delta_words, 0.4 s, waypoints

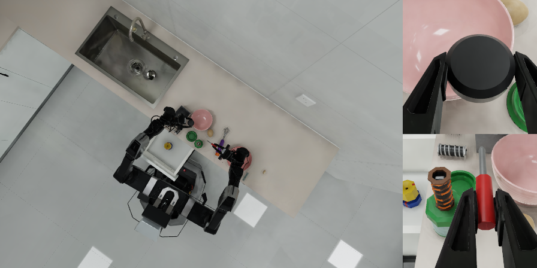R 81 1291 7, -79 25 56, 58 1 82, 11. L -69 1343 155, 88 46 -5, -5 0 -100, 42. Camera 1478, 0 100 6, 100 0 0

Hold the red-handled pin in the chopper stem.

R right 7 away 2 cw 1 tipright 1 close 11 L left 64 down 21 away 91 ccw 14 close 42
